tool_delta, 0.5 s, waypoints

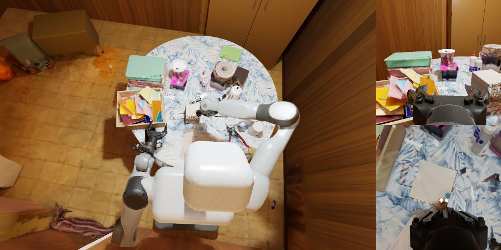R 102 1172 508, -10 97 24, 92 0 38, 12. L -159 1135 436, 20 25 95, 98 0 -21, 89. Camera 1338, 2 94 34, 100 -2 0

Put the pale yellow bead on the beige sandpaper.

R480488439500501500492
